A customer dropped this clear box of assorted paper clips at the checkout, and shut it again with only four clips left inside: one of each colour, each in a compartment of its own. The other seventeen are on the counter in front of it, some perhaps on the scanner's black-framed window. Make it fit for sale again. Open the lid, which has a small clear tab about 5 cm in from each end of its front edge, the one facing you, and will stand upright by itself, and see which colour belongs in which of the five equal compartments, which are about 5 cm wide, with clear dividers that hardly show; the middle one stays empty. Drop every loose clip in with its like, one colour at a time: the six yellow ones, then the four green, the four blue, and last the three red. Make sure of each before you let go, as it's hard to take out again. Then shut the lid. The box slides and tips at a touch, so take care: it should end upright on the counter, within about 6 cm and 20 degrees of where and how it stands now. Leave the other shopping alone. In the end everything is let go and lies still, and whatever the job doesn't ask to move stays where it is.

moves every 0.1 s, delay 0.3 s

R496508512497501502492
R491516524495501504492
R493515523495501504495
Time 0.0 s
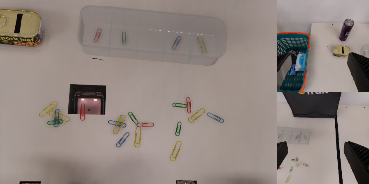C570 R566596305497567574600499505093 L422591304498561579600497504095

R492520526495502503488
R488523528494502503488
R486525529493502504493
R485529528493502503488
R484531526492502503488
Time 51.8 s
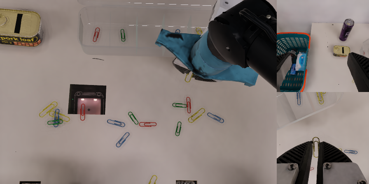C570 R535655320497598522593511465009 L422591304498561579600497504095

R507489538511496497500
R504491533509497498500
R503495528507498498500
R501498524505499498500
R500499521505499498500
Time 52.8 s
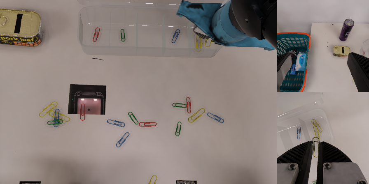C570 R543654337499594535595511471009 L422591304498561579600497504095

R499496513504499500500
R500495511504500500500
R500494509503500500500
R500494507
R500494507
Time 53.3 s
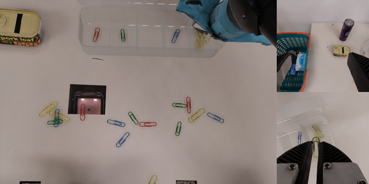C570 R543656340500593536595511472009 L422591304498561579600497504095

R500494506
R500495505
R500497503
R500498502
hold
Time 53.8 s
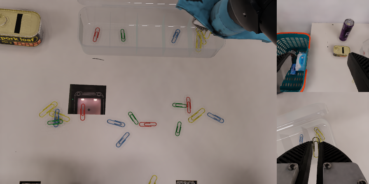C570 R543655341499593537595512472009 L422591304498561579600497504095

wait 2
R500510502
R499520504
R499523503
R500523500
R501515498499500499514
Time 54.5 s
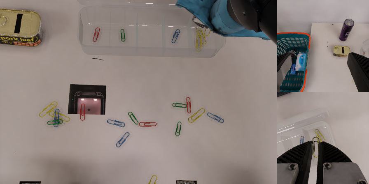C570 R543655343499592539595512473009 L422591304498561579600497504095

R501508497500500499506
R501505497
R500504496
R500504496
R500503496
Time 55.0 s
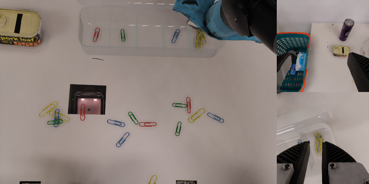C570 R543660344500592539595512473017 L422591304498561579600497504095

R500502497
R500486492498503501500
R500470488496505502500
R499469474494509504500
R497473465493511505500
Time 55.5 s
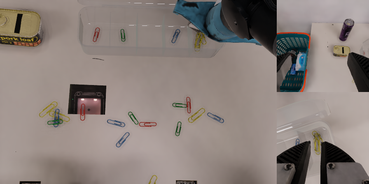C570 R543661343501592539595511472016 L422591304498561579600497504095

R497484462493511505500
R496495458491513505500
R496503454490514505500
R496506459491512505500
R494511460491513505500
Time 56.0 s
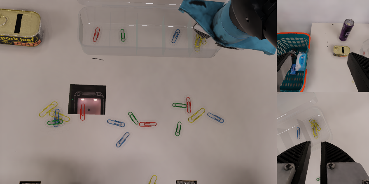C570 R543652335501594533592512462016 L422591304498561579600497504095

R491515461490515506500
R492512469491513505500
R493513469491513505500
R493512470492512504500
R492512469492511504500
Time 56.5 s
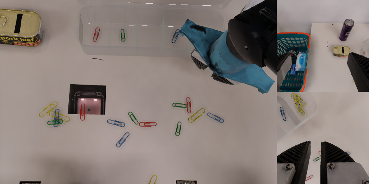C570 R542656319500598521582512444016 L422591304498561579600497504095

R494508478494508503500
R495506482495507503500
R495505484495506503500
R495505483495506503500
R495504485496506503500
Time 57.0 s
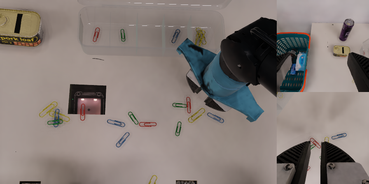C570 R540661309499599513572509432016 L422591304498561579600497504095

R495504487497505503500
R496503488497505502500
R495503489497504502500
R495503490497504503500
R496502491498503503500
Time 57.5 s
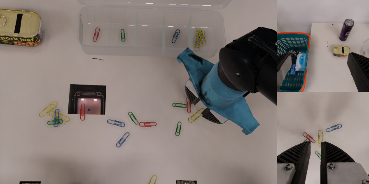C570 R539663305498600508568507427016 L422591304498561579600497504095

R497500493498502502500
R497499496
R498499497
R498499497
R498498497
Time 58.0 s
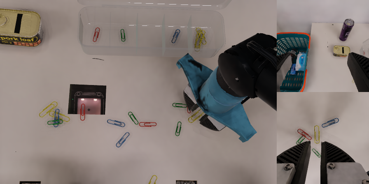C570 R538665302497600506565506424016 L422591304498561579600497504095

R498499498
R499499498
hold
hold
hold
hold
